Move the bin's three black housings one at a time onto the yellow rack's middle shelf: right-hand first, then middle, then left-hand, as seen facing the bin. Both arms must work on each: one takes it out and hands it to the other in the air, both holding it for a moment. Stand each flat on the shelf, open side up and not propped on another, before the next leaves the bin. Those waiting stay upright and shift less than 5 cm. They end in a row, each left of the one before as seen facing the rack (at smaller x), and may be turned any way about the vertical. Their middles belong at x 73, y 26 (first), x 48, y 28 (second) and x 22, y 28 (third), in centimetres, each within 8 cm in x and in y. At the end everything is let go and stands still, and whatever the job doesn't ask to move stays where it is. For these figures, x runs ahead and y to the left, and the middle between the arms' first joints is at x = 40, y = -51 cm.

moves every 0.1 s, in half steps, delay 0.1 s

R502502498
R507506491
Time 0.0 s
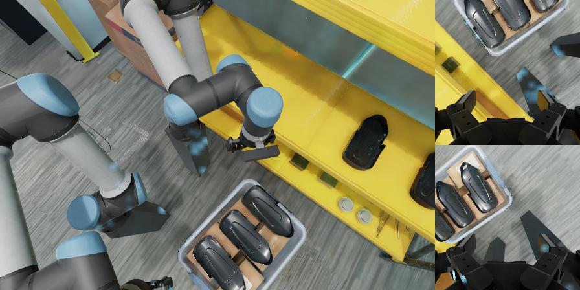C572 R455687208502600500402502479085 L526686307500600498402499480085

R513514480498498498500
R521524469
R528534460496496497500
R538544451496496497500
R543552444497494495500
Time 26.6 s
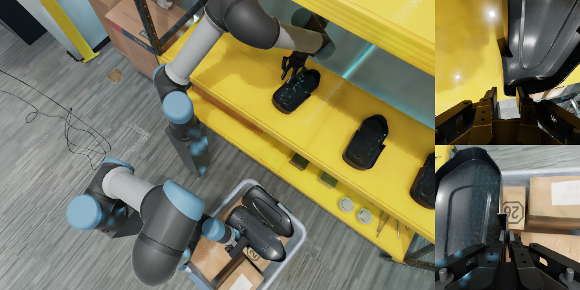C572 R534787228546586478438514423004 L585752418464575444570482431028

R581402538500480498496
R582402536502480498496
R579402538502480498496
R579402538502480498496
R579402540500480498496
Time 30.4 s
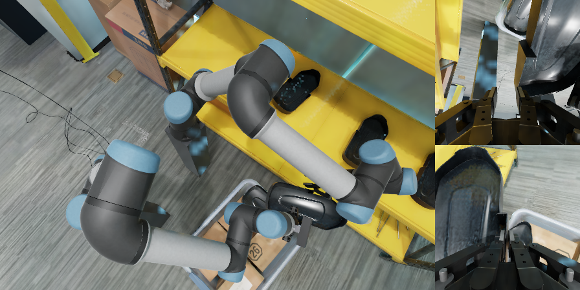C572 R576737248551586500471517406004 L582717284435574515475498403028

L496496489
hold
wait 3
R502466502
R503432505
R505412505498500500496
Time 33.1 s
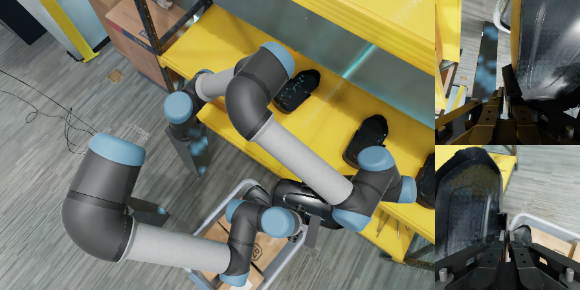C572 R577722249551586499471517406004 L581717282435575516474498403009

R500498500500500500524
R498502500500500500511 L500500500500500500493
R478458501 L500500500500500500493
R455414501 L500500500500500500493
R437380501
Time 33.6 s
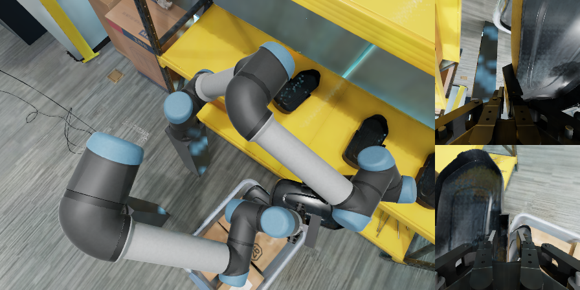C572 R574714249551586499471517406028 L581717282435575516474498403008

R437380499
R460426498
R482470499
R498504498
R498504498
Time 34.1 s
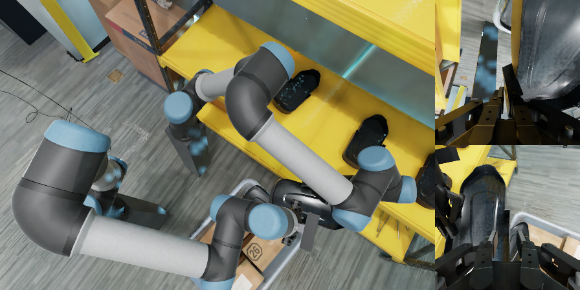C572 R566699249551586499471517406028 L581717282435575516474498403008

R498504498
R498504500
R498504500
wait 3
L505502509
L519506535500494500493
L537514574500488500493
L555524617498480500493
L564532657496476501493
L566538696496470501493
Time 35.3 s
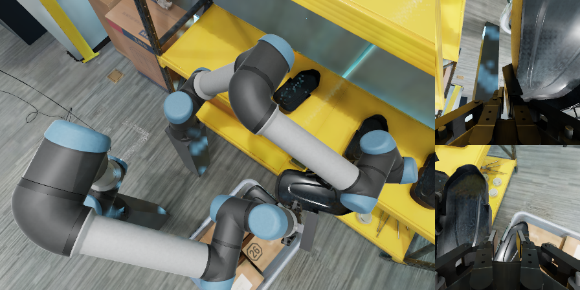C572 R566699249551586499471517406028 L590720300434575508484497401008

L559540727496466499493
L545546755496462499493
L522550776494460499493
L495550790494458499493
L466552798494456497493
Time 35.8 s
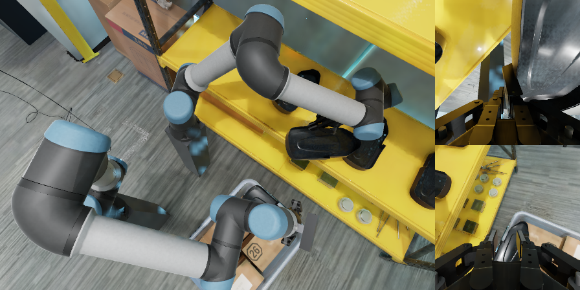C572 R566699249551586499471517406028 L598730351434575488511493401008

L436550796494454497493
L407550783494454497493
L381546767495456495493
L360546744497458495493
L347544716497460495493
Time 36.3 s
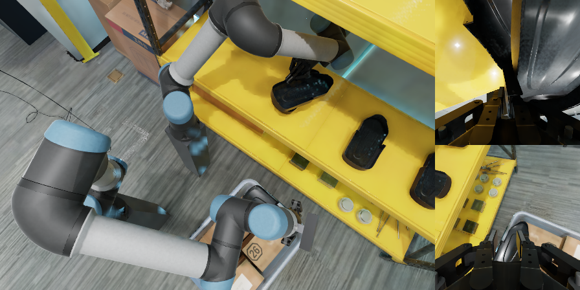C572 R566699249551586499471517406028 L577742420447575461547488413008

L343538685496462497493
L345532655497466495493
L358528622498472498493
L379524593498478498493
L409516565498484498493
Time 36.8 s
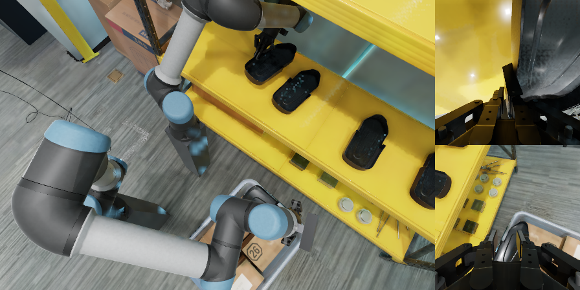C572 R566699249551586499471517406028 L545750453460575447567485428008

L441510540498490498493
L471506516
L491502505
hold
hold
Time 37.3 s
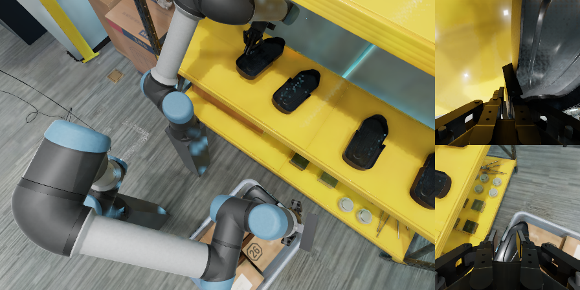C572 R566699249551586499471517406028 L538751458463575445570484431008

hold
L498512502
L498524502
L498534500
L498534500
L498524500
L498524500
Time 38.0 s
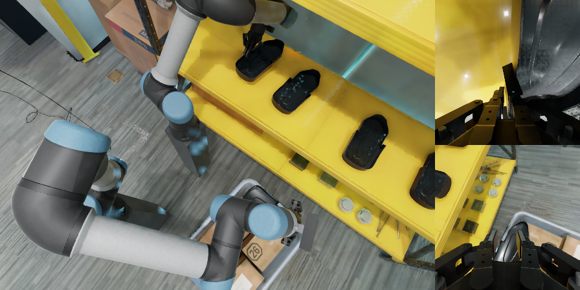C572 R566699249551586499471517406028 L537757458463575445570484431008

L498528500
L498536500
L498536500
L498526500
L498518500
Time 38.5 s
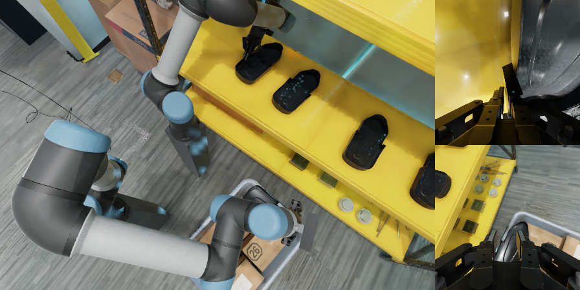C572 R566699249551586499471517406028 L537763458463575445570484431008

L498512500
L498508500500500500521
L498504500500500500521
L498500500500500500521
L498500500500500500509
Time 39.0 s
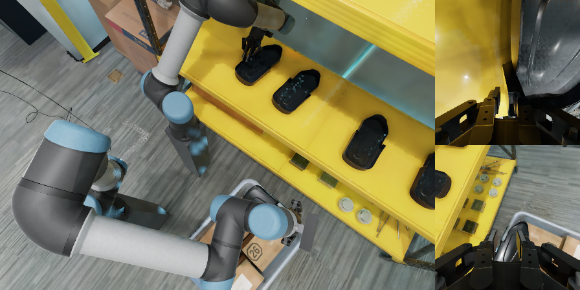C572 R566699249551586499471517406028 L537764458463575445570484431028

L498452500
L500402500
L500412500
L502458502
L502496502
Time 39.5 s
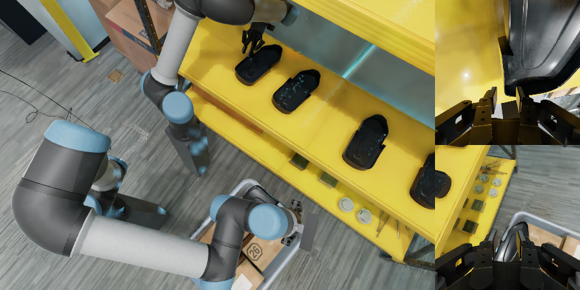C572 R566699249551586499471517406028 L537753458463575445570484431028

L502496502
L502496502
L502496502
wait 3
R504512499
R512544498500506500500
R523594495500512502500
R531642497500520502500
R531684498499522504500
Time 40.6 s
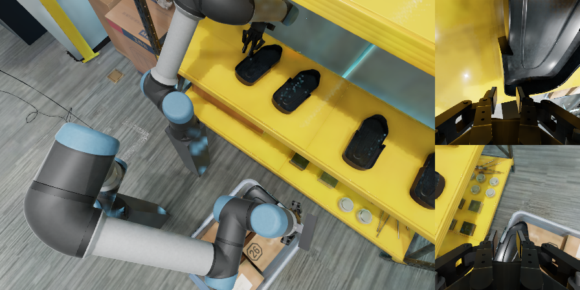C572 R569710248551586497466516407028 L537752458463575445570484431028

R522714503500526502500
R505734507500530502500
R484744514500532502500
R463744519500532502500
R444730520498530500500
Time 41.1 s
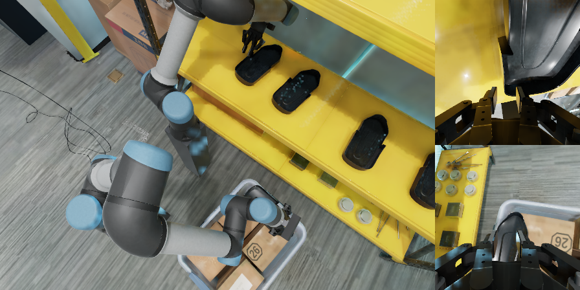C572 R570766250546587484444515418028 L537752458463575445570484431028

R432708520498530498500
R426678519498526498500
R429644518498522498500
R439606515498516498500
R460564510498510498500
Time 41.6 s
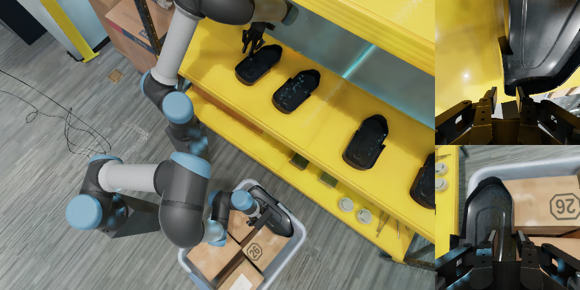C572 R555802253544586475431514430028 L537752458463575445570484431028

R483528506
R497506504
hold
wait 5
R500510500
R500522500500502498500
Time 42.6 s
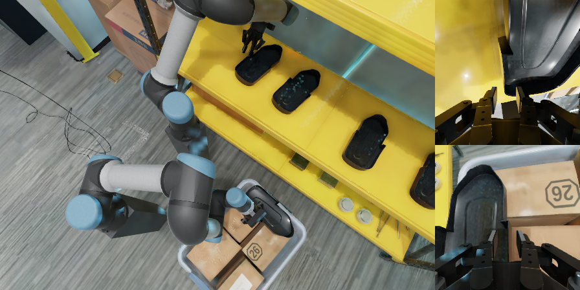C572 R552808254543586473429515432028 L537752458463575445570484431028

R500532500
R502534500
R502534500498502498500
R502534500
R500534500
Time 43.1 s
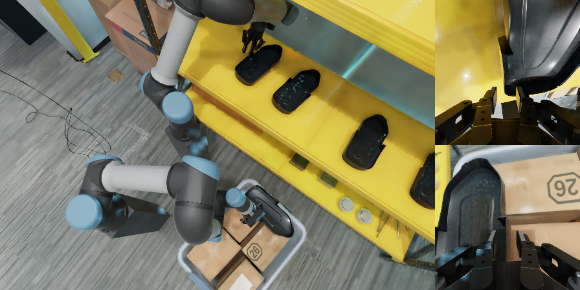C572 R552816254544585472428515433028 L537752458463575445570484431028

R500526500
R500516500498500500472
R500506500498500500472
R500504500500500500474
R500502500500500500489
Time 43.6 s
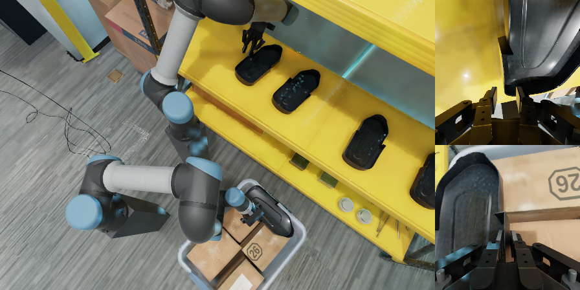C572 R552819254545585471428515433010 L537752458463575445570484431028

R500502500500500500491
R500502500500500500491
R500480500500500500491
R498460500
R502420500500498500491
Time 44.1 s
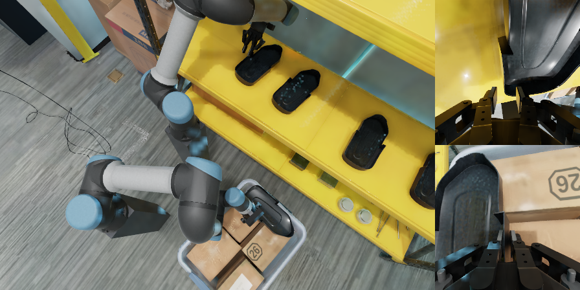C572 R552817254544585471428515433009 L537752458463575445570484431028

R506396499500494500491
R521378495502486500491
R529380492502480498491
R540380490502476498491
R540382490500476498491
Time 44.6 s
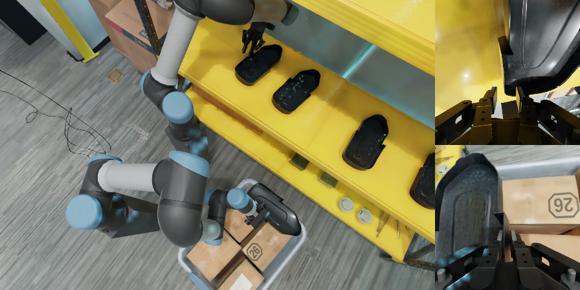C572 R556793253547585477435516425009 L537752458463575445570484431028

R542382488500476500491
R544382488500476500491
R544380486502476500491
R544380488502476498491
R544378488500478498491
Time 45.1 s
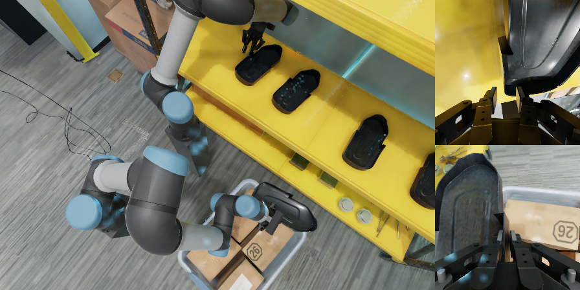C572 R565769251549586488450516415009 L537752458463575445570484431028

R544378488500478498491
R544378486500476498491
R543380486502476498491
R538390489500478498491
R534402491500482498491
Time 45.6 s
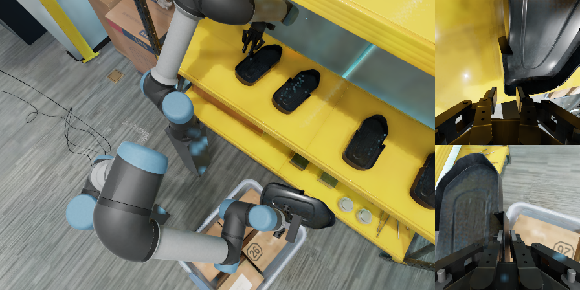C572 R574744249551586498466517407009 L537752458463575445570484431028

R521440493500490498491
R511468496
R500488498
R500490498
R500490498
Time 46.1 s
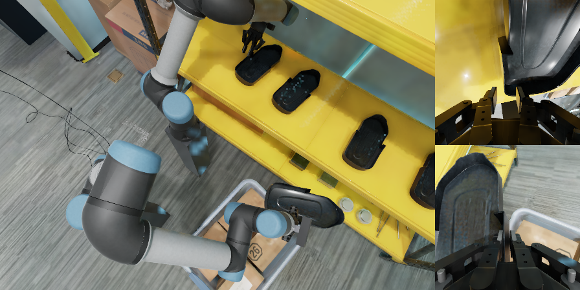C572 R576738248551586500470518406009 L537752458463575445570484431028

R500494498
R500494498
hold
hold
hold
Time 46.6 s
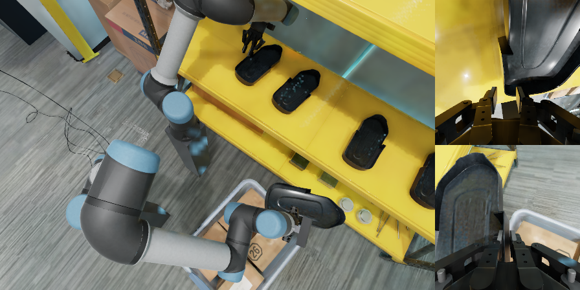C572 R576737248551586500470518406009 L537752458463575445570484431028

hold
L509498493
L532494478500506500500
L568488451500512500500
L605480421500520502500
L634474389500524502500
L651468357500530502500
L658466321500536500500
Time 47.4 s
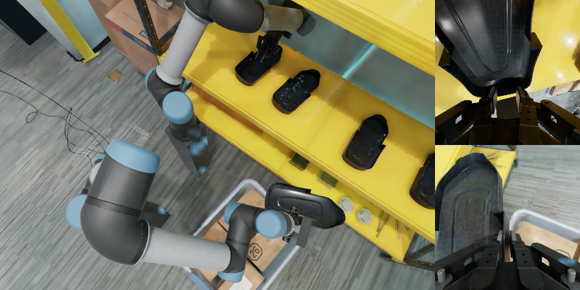C572 R576737248552586500471518406009 L560747439455575451559484421028

L657460289500540500500
L650456255500542502500
L629454230500542502500
L575470319500528502500
L555470308500528502500
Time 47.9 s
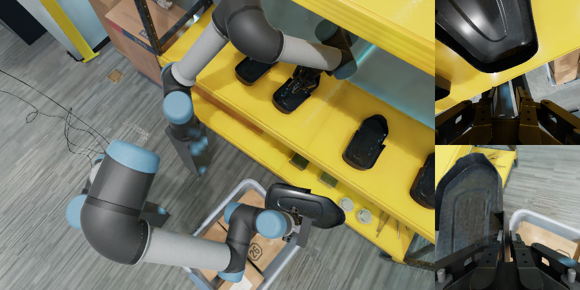C572 R576737248551586500471518406009 L591738388441574468532484406028

L545464276500532502500
L538470299500530502500
L515470302500530502500
L496466281500532502500
L479454208500540502500
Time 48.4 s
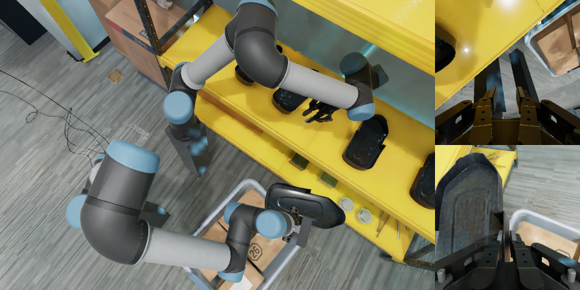C572 R576737248552586500471518406009 L597731343434573482510485402028

L455456230500538502500
L438460262500534502500
L431464298500530502500
L435470339502524502500
L445478381502518502500
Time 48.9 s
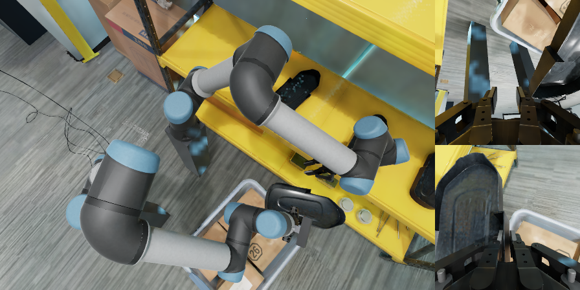C572 R576737248552586500471518406009 L586723295431573498486484402028

L464486428502512502500
L483496467
L496500489
L499506496
L498506498
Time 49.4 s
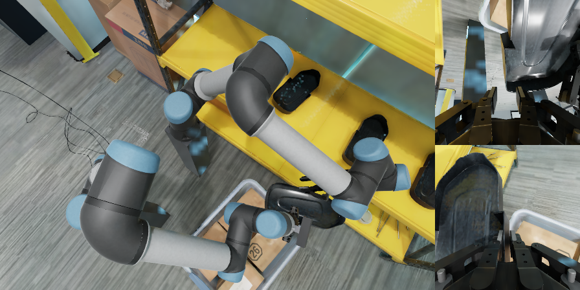C572 R576737248552586500471518406009 L580720283431572504479485403028

L498506498
L498504498
L498504498
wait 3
R502468502
R501436504
R503416505
R501424506498500500491
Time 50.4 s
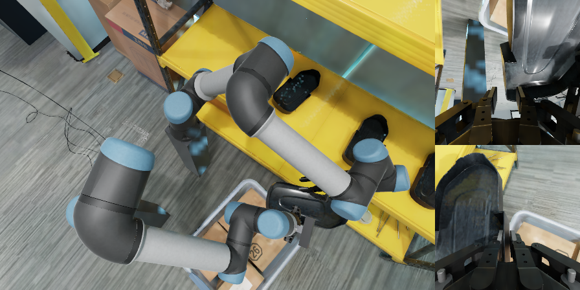C572 R577728248551586500471518406009 L580720283430572504479485403028

R501454504
R499480504
hold
hold
hold
L500500500500500500472
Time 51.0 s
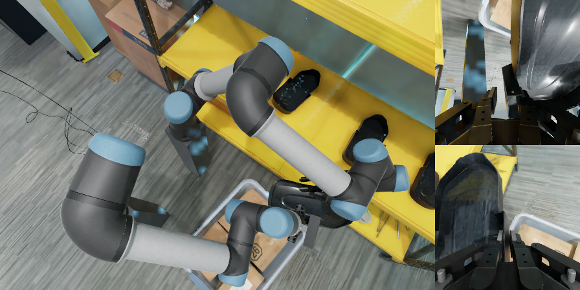C572 R577722249552586499471517406009 L580720283430572504479485403028

L500502502500500500472
L500502500500500500475
L502502500500500500490
L502500500498500500493
L502500500498500500493
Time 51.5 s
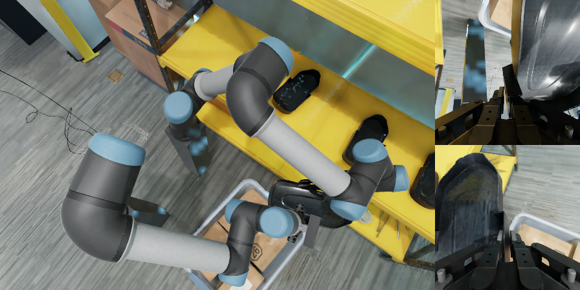C572 R577722249552586499471517406009 L580721283430572504479485403008

L500498500500500500493
hold
hold
hold
hold
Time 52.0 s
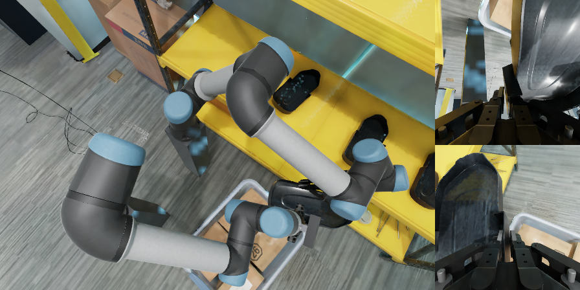C572 R577722249552586499471517406009 L580721283430571504479485403007

R500500500500500500519
R500500500500500500519
R500500500500500500519
R500500500500500500509
R478456499
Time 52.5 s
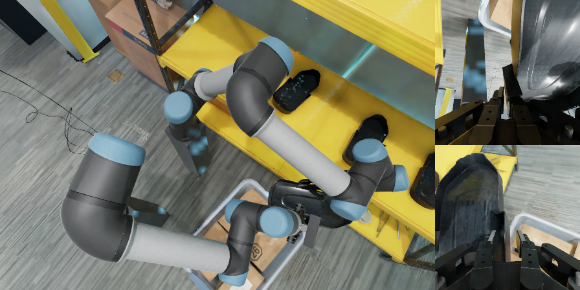C572 R577722249552586499471517406027 L580721283430572504479485403007

R456412499
R439378499
R439378499
R460422496
R480468497
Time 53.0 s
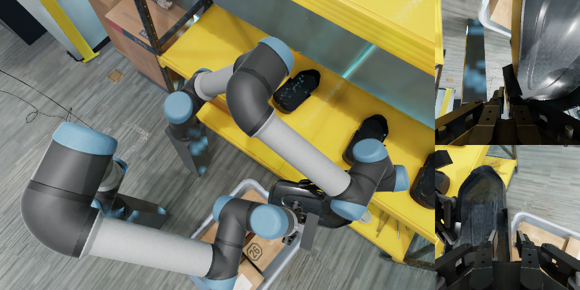C572 R566699250552585499471517406028 L580721283430572504479485403007

R497504495
R499504496
R499504496
R499504496
R498504498
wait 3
L505502507
L518504529498496498493
L537510564498492498493
L553514603498486498493
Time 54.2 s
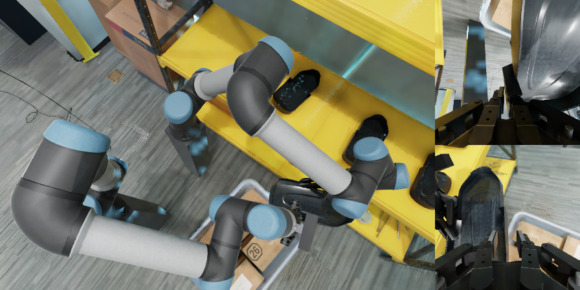C572 R566700249552586499471517406028 L582721286431572503480485403007

L566518641500484498493
L571524676501480496493
L568530710501476496493
L559532741501472496493
L543534767500470498493
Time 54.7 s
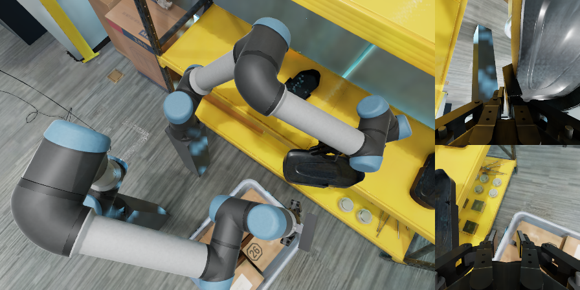C572 R566700249552586499471517406028 L596725322433574492494485401007

L522538788500470498493
L493540804500468498493
L484528700500480498493
L463528705500478498493
L437530731500474498493
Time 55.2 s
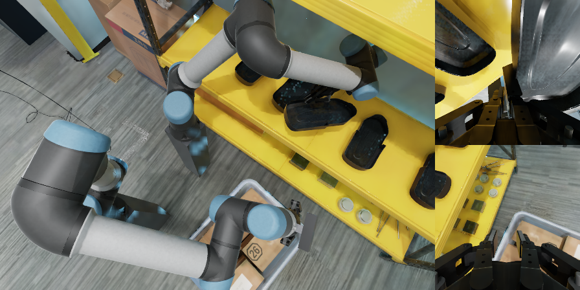C572 R566700249552586499471517406028 L599732381438576479515485402007

L441526708502476500493
L418526700502478500493
L387530718502476500493
L399526691500478500493
L380526678500476502493
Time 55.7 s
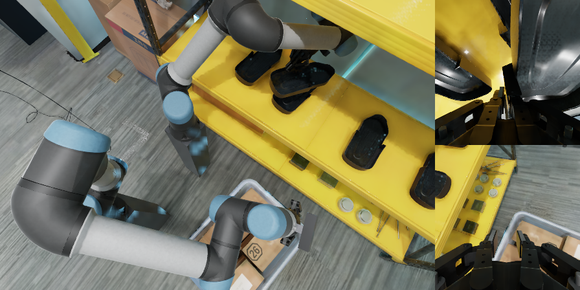C572 R566700249552586499471517406028 L578738434445577467535486407007

L349528684500474502494
L365524662500478500494
L356522640500480500494
L332524639500478502494
L264530675500470502494
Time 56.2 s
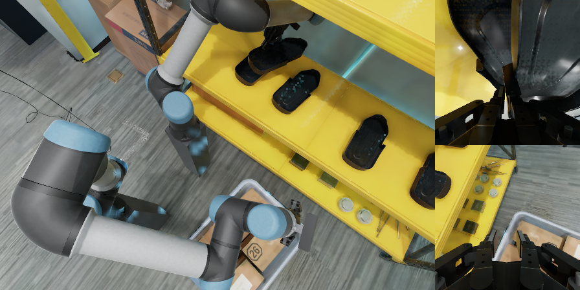C572 R566700249552586499471517406028 L547743469451577459550486415006

L269528641498472502494
L279524611498474502494
L298522583498476502494
L323520561500480502494
L354518541498484502494
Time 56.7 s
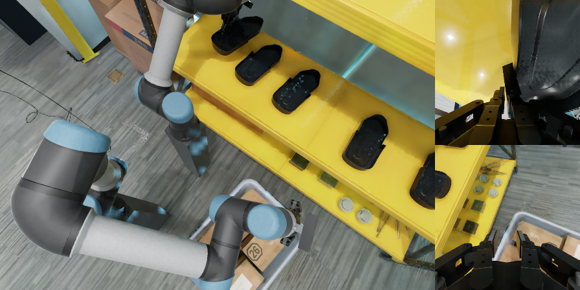C572 R566700249552586499471517406028 L500747494459576449566486426006

L391514524498490502494
L431510512498494500494
L469506503
L490502501
L496502497
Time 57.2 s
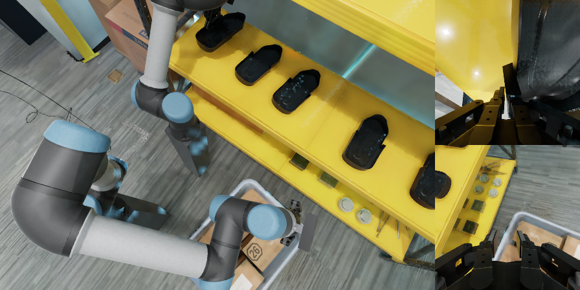C572 R566700249552586499471517406028 L485749498461575447569486429006

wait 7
L500510500
L500522500
L500532500
L500536500
L500536500
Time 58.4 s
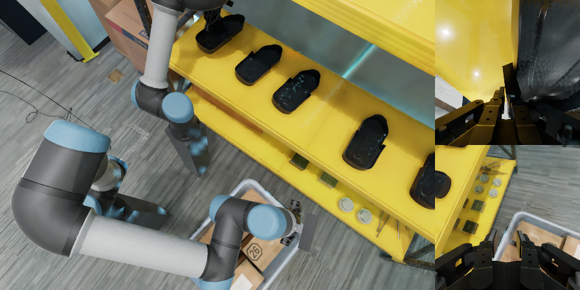C572 R566700249552586499471517406028 L485753498462575447569486429006

L500526498
L498526498
L498528498
L500538500
L500538498
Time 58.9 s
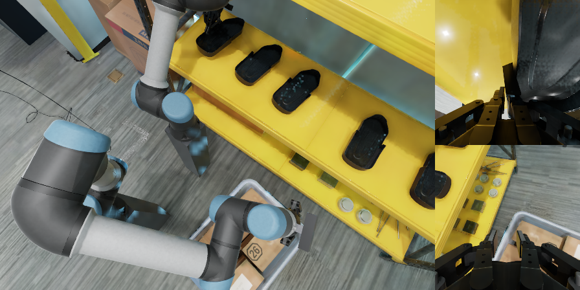C572 R566700249552586499471517406028 L485758498462576447569486429006

L500538498
L500530498
L500522498
L500512498500500502522
L500506498500500502522
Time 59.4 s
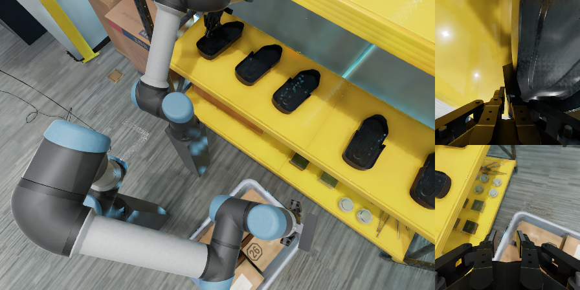C572 R566700249552586499471517406028 L485764498462576447570486430006

L500502498500500502522
L500504498498500500510
L500454498
L502404500
L502372502
